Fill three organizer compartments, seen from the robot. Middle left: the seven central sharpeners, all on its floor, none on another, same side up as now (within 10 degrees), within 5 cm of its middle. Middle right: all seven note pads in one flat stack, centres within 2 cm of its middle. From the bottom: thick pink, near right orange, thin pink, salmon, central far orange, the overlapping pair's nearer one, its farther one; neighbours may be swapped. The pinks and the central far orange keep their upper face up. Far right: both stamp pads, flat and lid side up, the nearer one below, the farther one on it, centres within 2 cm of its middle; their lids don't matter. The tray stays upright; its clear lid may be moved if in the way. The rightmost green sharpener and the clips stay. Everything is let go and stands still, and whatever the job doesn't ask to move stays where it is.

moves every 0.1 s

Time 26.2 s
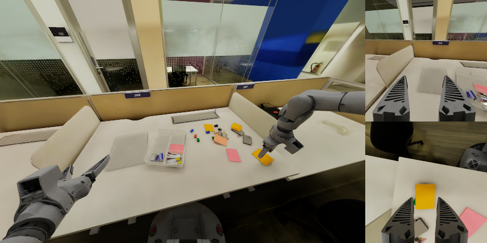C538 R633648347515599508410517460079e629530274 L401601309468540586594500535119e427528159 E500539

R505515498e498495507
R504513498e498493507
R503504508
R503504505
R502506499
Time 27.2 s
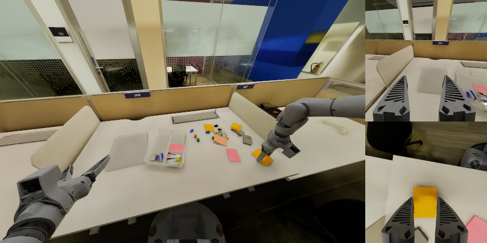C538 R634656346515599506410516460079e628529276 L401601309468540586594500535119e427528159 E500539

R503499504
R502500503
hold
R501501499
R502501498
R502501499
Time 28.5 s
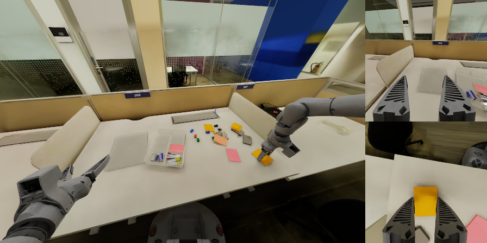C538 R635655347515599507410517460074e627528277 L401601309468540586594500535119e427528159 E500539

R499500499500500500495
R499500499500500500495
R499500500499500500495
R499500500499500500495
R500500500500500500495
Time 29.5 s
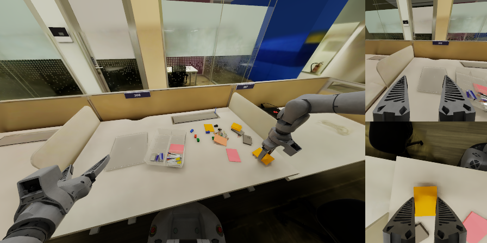C538 R634652347515599506410517460071e628527276 L401601309468540586594500535119e427528159 E500539

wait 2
R498489500500501500490
R496478500500503500490
R481469504502510502490
R467464509503517503490
R465474508502516502490
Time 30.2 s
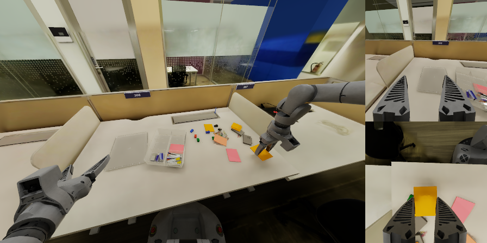C538 R624641347513599505404514477071e627524277 L401601309468540586594500535119e427528159 E500539

R470484508502514500490e495486510
R471489508502513500490e495486509
R469488512503512500490
R466492511503512501490
R468495508502512501490
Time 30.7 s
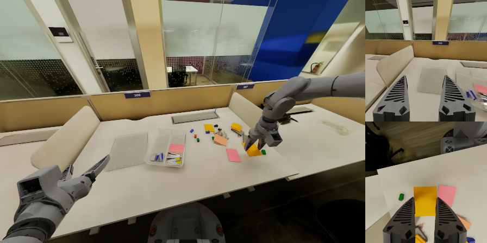C538 R609636349512599504401512498071e625520281 L401601309468540586594500535119e427528159 E500539

R467496507502513501490
R466497507502513501490
R467498507502512501490
R466500506501513501490
R463500507501513501490
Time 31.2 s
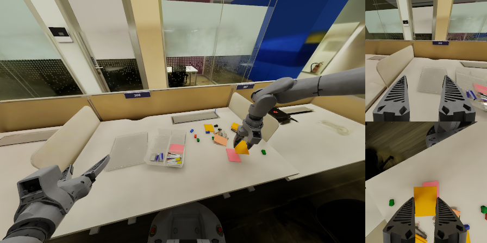C538 R590635352510599504403508525071e622517286 L401601309468540586594500535119e427528159 E500539

R465501507501512501490e491503514
R465501505501513501490e491503514
R464502503501514501490
R465501504501513501490
R464501505501512501490
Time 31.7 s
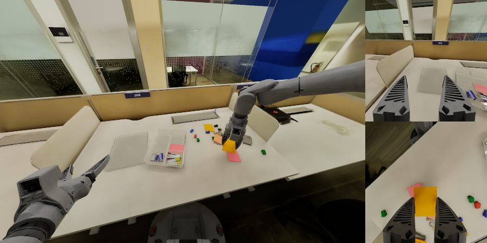C538 R572635355508600504412505547071e617517293 L401601309468540586594500535119e427528159 E500539

R463501505500513501490
R464501504500513501490
R465502504501513500490
R464502504501513501490e477496520
R464502503500512501490e476496520
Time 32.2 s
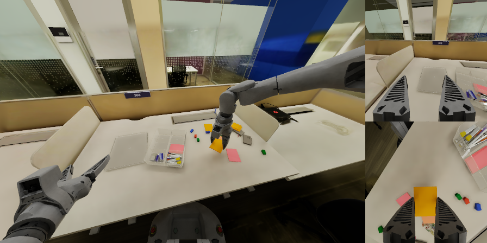C538 R554635356506600502425503567071e608517302 L401601309468540586594500535119e427528159 E500539

R464500507501512501490
R463500508501513501490
R465502506501513501490
R464502506501513501490
R462502506501514501490
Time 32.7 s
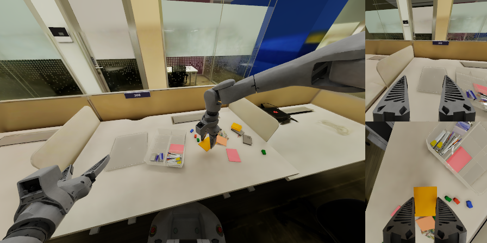C538 R536634359505600502443501582071e596519311 L401601309468540586594500535119e427528159 E500539

R464502506501513501490
R464502506500513501490
R462502506500514501490
R463502505500513501490
R464502504500513501490
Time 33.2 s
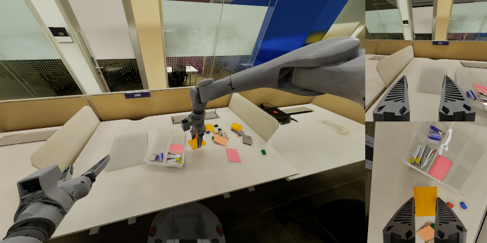C538 R519634362503600501464501593071e580524317 L401601309468540586594500535119e427528159 E500539

R462502505501514501490
R463502505501513501490
R463502504500513501490
R462502505500514501490
R462502504500514501490
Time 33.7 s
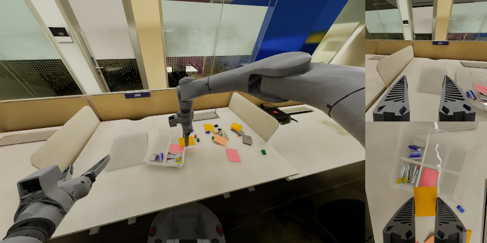C538 R501634365502600501487500599071e563530319 L401601309468540586594500535119e427528159 E500539

R467504502500512501490
R472504502500509501490
R477504501499507501490
R480502500499506501490
R487502498499504501490
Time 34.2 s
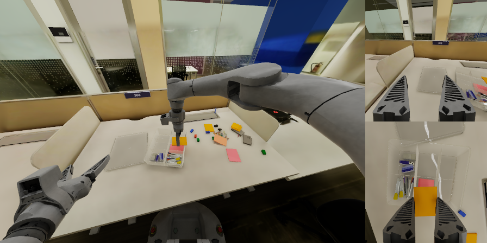C538 R490636366501600500501500600071e550535318 L401601309468540586594500535119e427528159 E500539

R490503498500504501490
R491505499500504500490
R491505500500504500490e487501497
R493505499e490500498
R494502503501502501490
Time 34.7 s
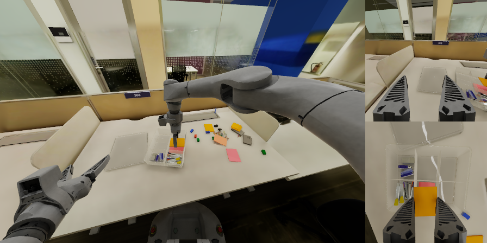C538 R487638366500600500507500600071e545537317 L401601309468540586594500535119e427528159 E500539

R494502503
R494503501500503500490
R494503500
R496502498
R499501499
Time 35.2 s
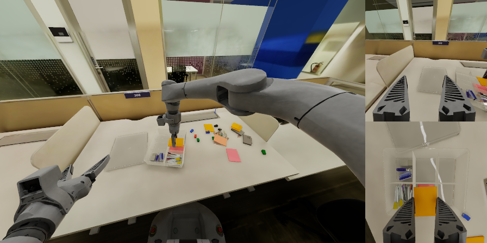C538 R485638366500600500509500600071e542538316 L401601309468540586594500535119e427528159 E500539

hold
hold
R501508499
R501514499
R500517500
R500516501
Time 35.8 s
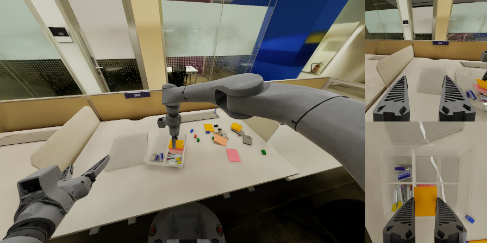C538 R485643366500600500510500600071e542541315 L401601309468540586594500535119e427528159 E500539

R500514501
R500512502
R499509502
R499506501
R499503501500500500514
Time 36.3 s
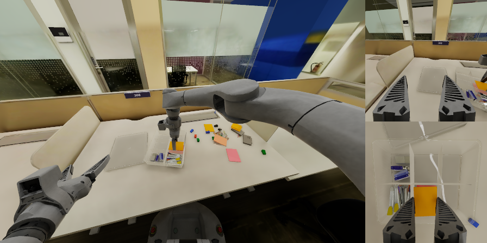C538 R485647366500600500510500600071e541544314 L401601309468540586594500535119e427528159 E500539

R500502501500500500505
hold
hold
hold
R499488500
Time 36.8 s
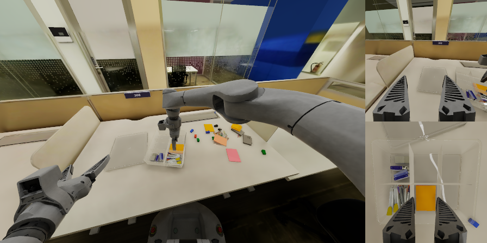C538 R485647366500600500510500600073e542543315 L401601309468540586594500535119e427528159 E500539

R499475500
R516466498500492501500
R533464496500484501500
R542476498500483501505
R541488500501485500505
